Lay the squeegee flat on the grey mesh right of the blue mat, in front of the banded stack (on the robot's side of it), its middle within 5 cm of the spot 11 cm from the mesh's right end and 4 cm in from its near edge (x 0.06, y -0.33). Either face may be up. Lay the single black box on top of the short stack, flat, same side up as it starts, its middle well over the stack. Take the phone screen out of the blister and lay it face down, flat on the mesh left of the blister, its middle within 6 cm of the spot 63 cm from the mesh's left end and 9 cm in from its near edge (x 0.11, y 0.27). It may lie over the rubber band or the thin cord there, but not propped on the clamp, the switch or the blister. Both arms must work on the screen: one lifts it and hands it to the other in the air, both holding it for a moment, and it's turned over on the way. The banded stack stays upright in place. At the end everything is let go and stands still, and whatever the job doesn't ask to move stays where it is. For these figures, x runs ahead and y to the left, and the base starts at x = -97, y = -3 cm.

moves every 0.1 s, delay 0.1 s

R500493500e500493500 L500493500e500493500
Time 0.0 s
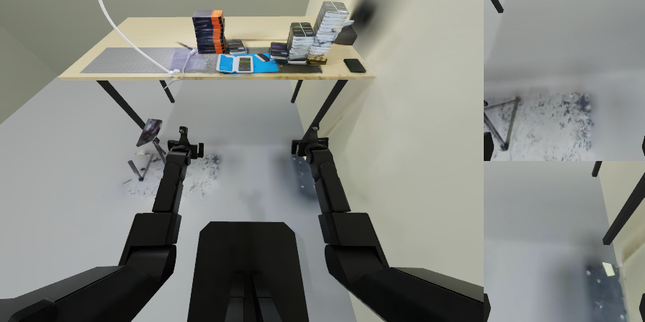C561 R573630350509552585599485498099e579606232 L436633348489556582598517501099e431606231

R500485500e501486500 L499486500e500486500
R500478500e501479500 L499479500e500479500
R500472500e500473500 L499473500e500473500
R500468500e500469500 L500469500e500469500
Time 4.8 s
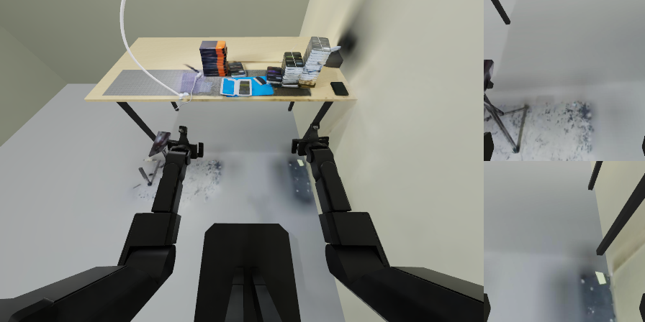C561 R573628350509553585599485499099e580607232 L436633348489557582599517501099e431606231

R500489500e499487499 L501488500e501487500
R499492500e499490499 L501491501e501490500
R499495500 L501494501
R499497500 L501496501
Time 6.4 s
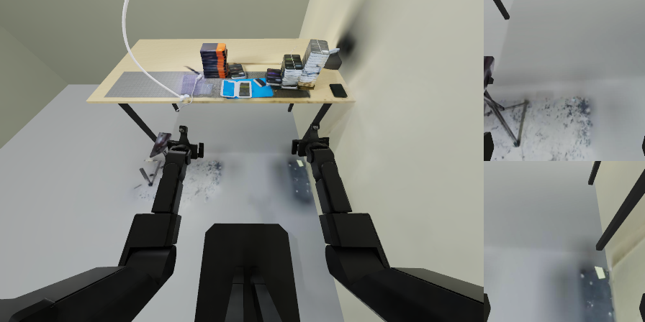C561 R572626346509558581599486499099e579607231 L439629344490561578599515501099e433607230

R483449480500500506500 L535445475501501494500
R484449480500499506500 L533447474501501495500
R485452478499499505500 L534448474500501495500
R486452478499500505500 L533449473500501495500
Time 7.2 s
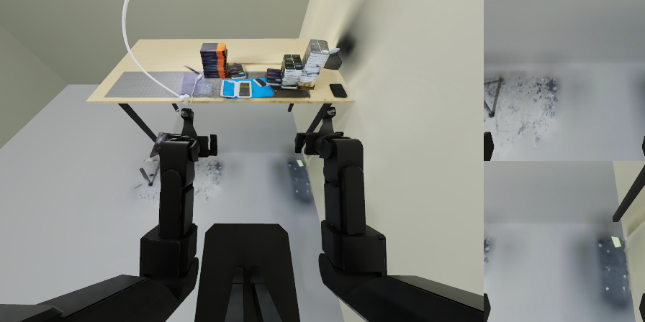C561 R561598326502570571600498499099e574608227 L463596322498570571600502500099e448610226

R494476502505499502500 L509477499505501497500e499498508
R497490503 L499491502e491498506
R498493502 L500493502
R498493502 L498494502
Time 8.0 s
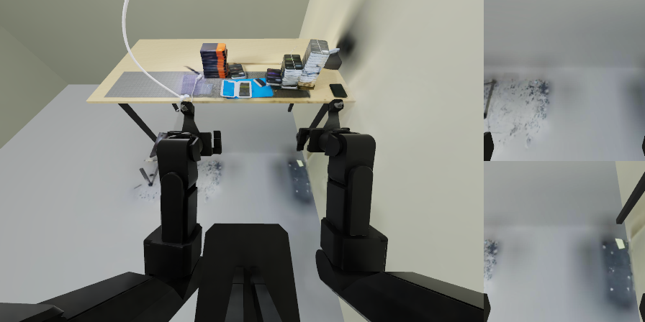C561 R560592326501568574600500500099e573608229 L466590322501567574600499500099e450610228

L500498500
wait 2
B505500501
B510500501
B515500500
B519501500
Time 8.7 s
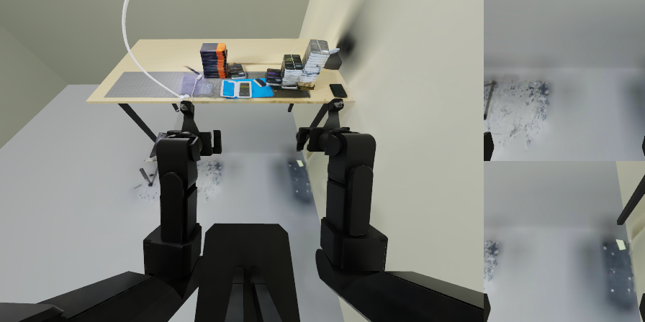C561 R559592326500568574600500500099e573608230 L466590322501567574600499500099e449610229

B521501500
B521501500
B521501500
B521501500
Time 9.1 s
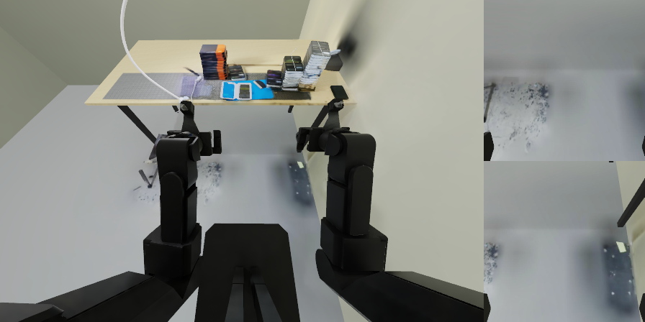C561 R559592326500568574600500500099e573608230 L466590322501567574600499500099e449610228

B521501500
B521501500
B521501500
B521502500
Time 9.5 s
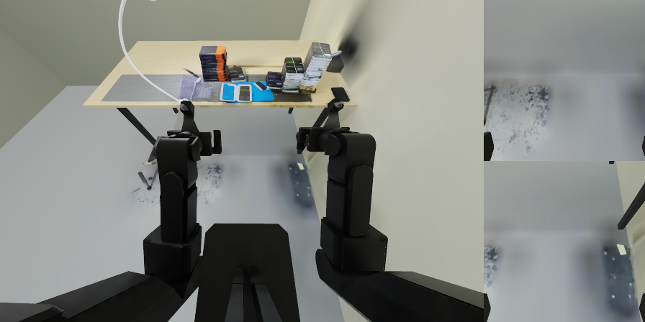C561 R559592326500568574600500500099e573608230 L466590322501567574600499500099e449610228

B521502500
B521502500
B521502500
B521501500
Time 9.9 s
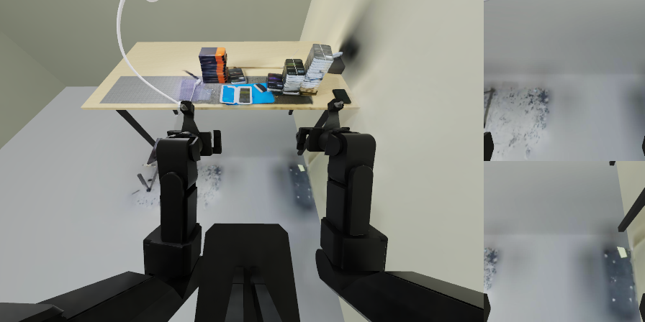C561 R559592326500568574600500500099e573608230 L466590322501567574600499500099e449610228

B521501500
B521501500
B521501500
B521502500
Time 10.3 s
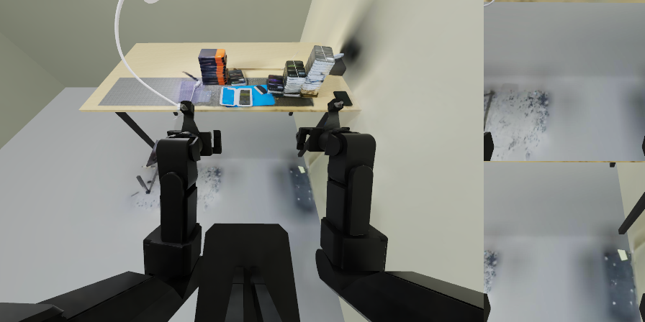C561 R559592326500568574600500500099e573608230 L466590322501567574600499500099e449610228

B521502500
B521502500
B521501500
B521501500
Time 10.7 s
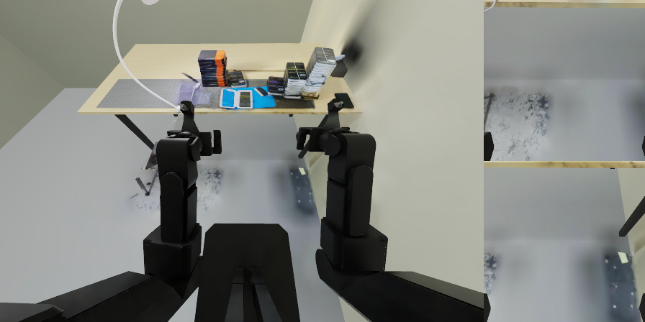C561 R559592326500568574600500500099e573608230 L466590322501567574600499500099e449610228

B521501500
B521501500
B521502500
B521502500
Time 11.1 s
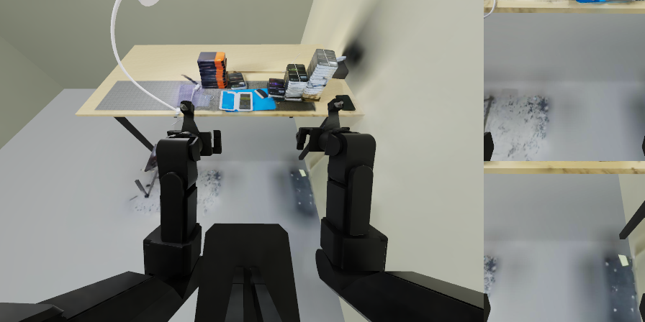C561 R559592326500568574600500500099e573608230 L466590322501567574600499500099e449610228

B521502500
B521501500
B521501500
B521501500
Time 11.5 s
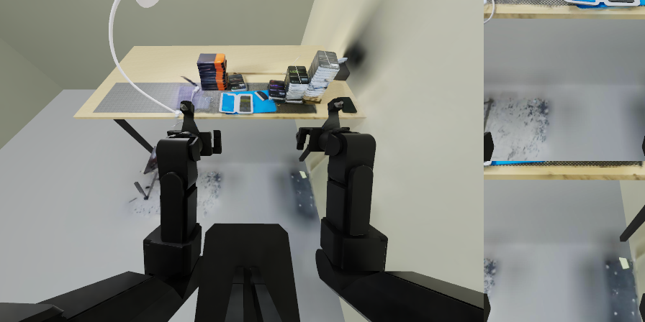C561 R559592326500568574600500500099e573608230 L466590322501567574600499500099e449610228

B521501500
B521502500
B521502500
B521502500
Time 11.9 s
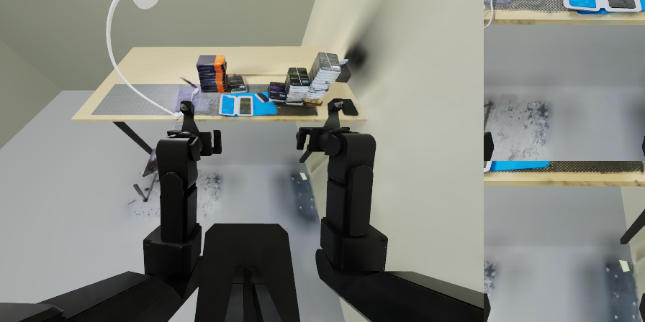C561 R559592326500568574600500500099e573608230 L466590322501567574600499500099e449610228

B521502500
B521501500
B521501500
B521501500
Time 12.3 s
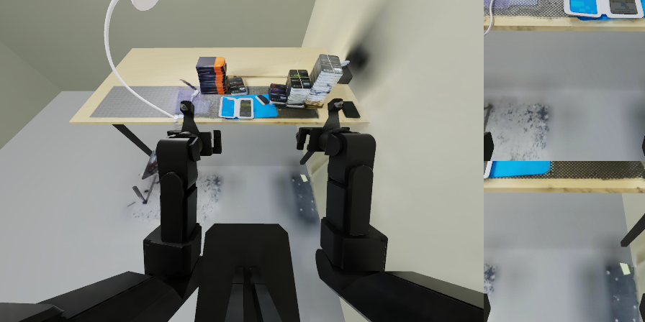C561 R559592326500568574600500500099e573608230 L466590322501567574600499500099e449610228

B521501500
B521501500
B521502500
B521502500
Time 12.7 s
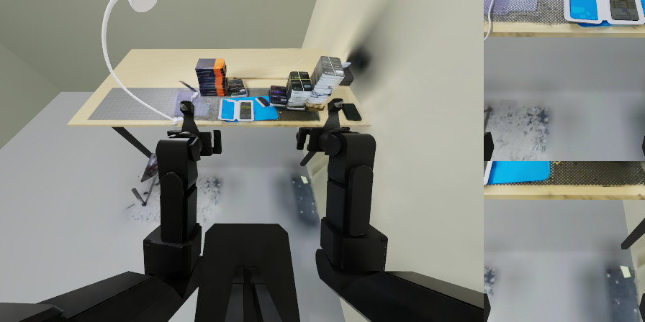C561 R559592326500568574600500500099e573608230 L466590322501567574600499500099e449610228

B521502500
B521502500
B521501500
B521501500
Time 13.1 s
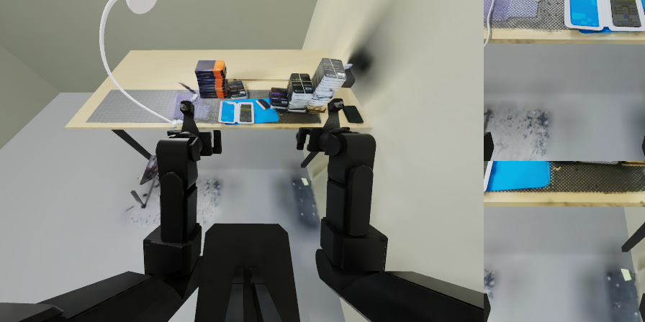C561 R559592326500568574600500500099e573608230 L466590322501567574600499500099e449610228

B521501500
B521501500
B521501500
B521502500
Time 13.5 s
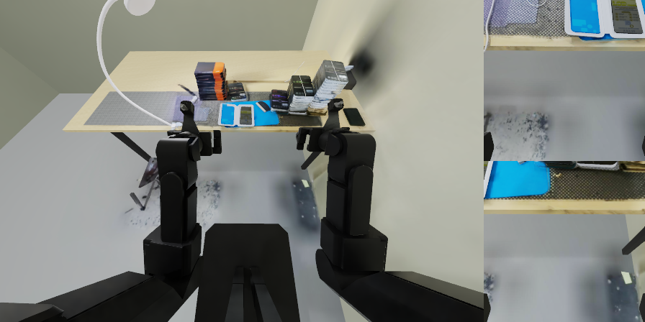C561 R559592326500568574600500500099e573608230 L466590322501567574600499500099e449610228

B521502500
B521502500
B521502500
B521501500
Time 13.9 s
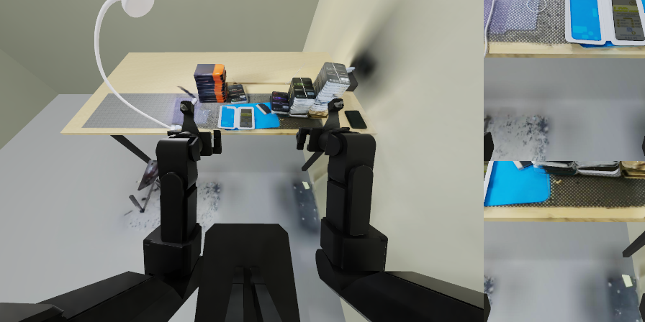C561 R559592326500568574600500500099e573608230 L466590322501567574600499500099e449610228

B521501500
B521501500
B521501500
B521502500
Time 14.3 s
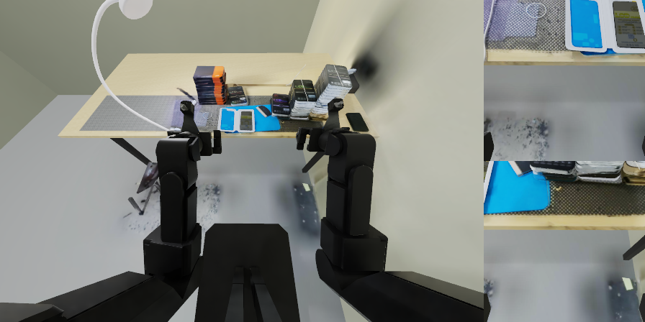C561 R559592326500568574600500500099e573608230 L466590322501567574600499500099e449610228

B521502500
B521502500
B521501500
B520501500
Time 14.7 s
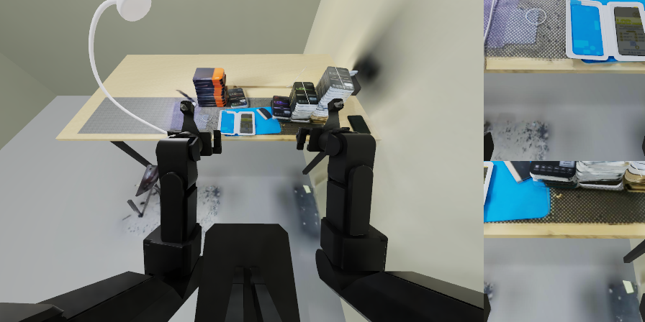C561 R559592326500568574600500500099e573608229 L466590322501567574600499500099e449610228

B520501500
B521501500
B521502500
B521502500
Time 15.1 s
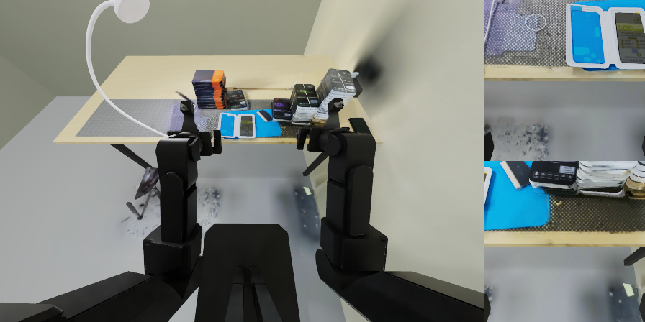C561 R559592326500568574600500500099e573608230 L466590322501567574600499500099e449610228

B521502500
B521501500
B521501500
B521501500
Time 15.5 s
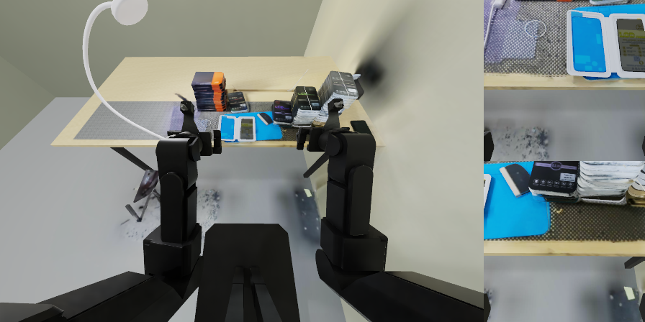C561 R559592326500568574600500500099e573608230 L466590322501567574600499500099e449610228

B521501500
B521502500
B521502500
B521502500
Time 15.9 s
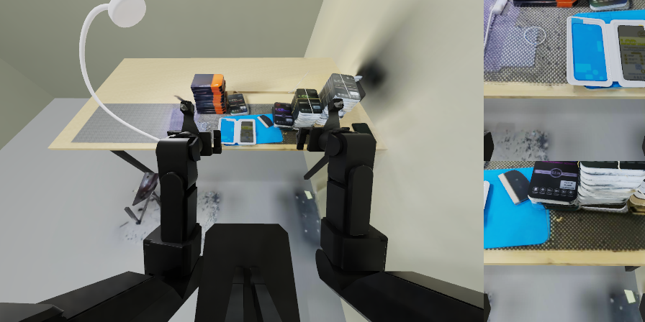C561 R559592326500568574600500500099e573608230 L466590322501567574600499500099e449610228

B521501500
B521501500
B521501500
B521501500
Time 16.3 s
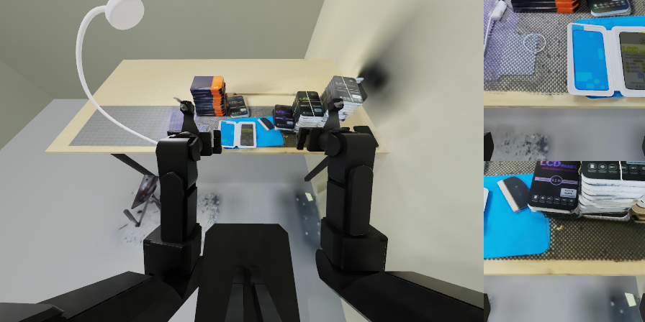C561 R559592326500568574600500500099e573608230 L466590322501567574600499500099e449610228

B521502500
B521502500
B521502500
B521501500
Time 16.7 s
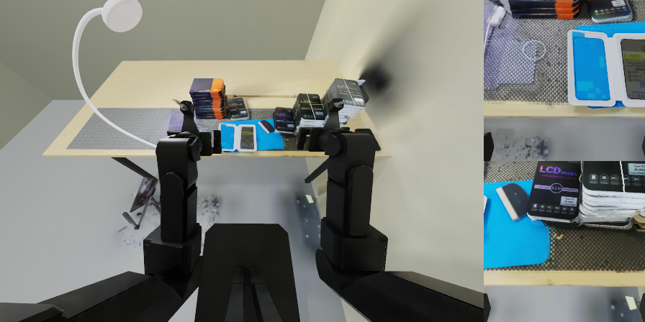C561 R559592326500568574600500500099e573608230 L466590322501567574600499500099e449610228

B521501500
B521501500
B521501500
B521502500
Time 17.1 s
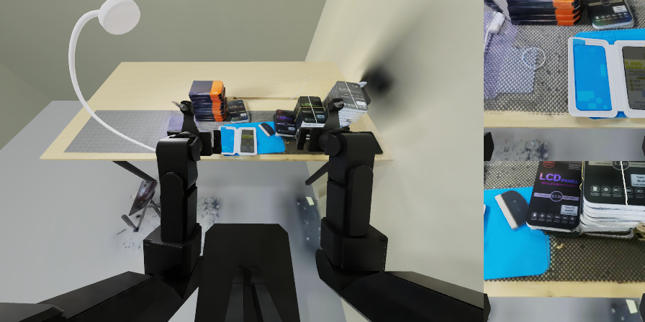C561 R559592326500568574600500500099e573608230 L466590322501567574600499500099e449610228

B521502500
B521502500
B521501500
B521501500
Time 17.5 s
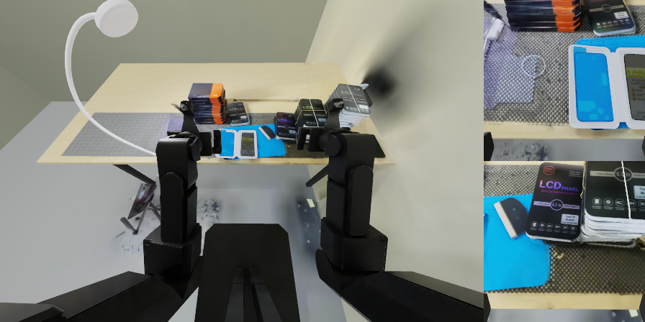C561 R559592326500568574600500500099e573608230 L466590322501567574600499500099e449610228

B521501500
B521501500
B521502500
B521502500
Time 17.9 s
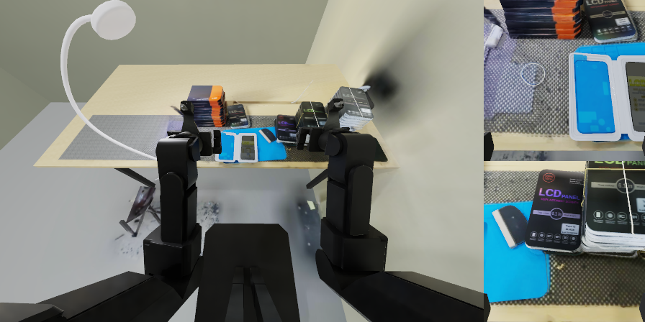C561 R559592326500568574600500500099e573608230 L466590322501567574600499500099e449610228

B521502500
B521502500
B521501500
B521501500
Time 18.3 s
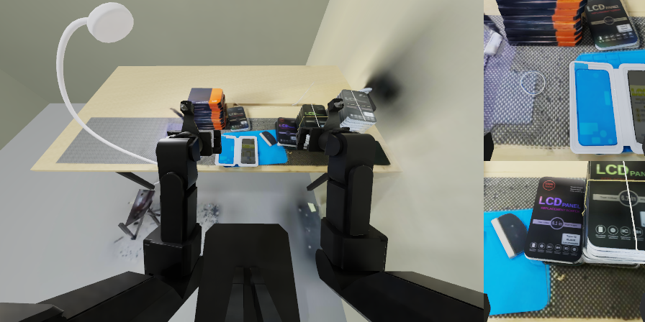C561 R559592326500568574600500500099e573608230 L466590322501567574600499500099e449610228

B521501500
B521501500
B521501500
B521502500
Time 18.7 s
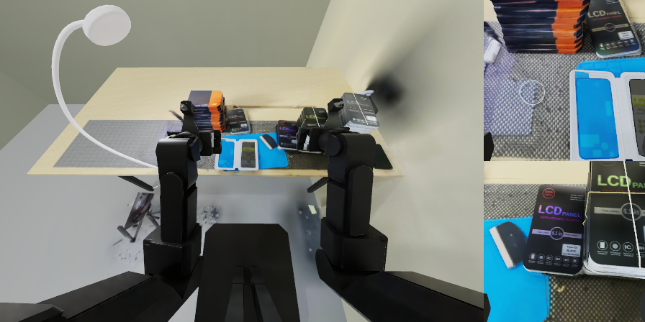C561 R559592326500568574600500500099e573608230 L466590322501567574600499500099e449610228

B521502500
B521502500
B521502500
B521501500
